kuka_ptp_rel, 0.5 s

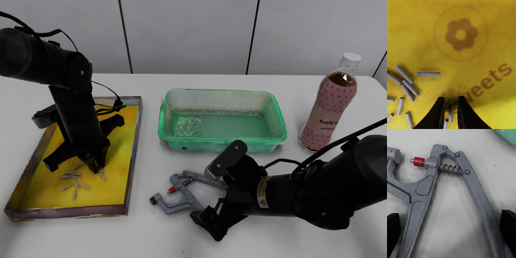R joints 38 113 -36 -21 -26 8, 286 -40 15, 42 54 -72, 78 -62 -1, 98. L joints -17 118 -74 1 51 -70, 360 202 19, -2 1 -100, 79 -61 -2, 11. Camera 15 2 445, 73 0 -68, 1 -100 1

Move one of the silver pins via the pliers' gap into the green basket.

R: GRIP(99.1)
L: PTP_REL {A1 -0.02, A2 -0.46, A3 -0.33, A4 0.71, A5 0.77, A6 -0.25}
L: GRIP(0.0)
